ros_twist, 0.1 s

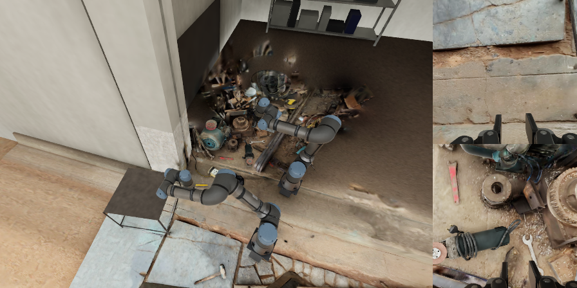R 477 -480 560, 21 -9 -97, 32 -93 15, 26. L 603 262 327, -9 -2 -100, 98 19 -9, 29. Camera 35 817 1882, 34 -55 -76, -85 -53 0

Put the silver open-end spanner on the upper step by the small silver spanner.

right_twist: {linear: {x: -0.015, y: -0.112, z: -0.127}, angular: {x: 0.03, y: 0.16, z: 0.20}}
right_gripper: {position: 0.026}
left_twist: {linear: {x: 0.000, y: 0.000, z: 0.000}, angular: {x: 0.00, y: 0.00, z: 0.00}}
left_gripper: {position: 0.030}
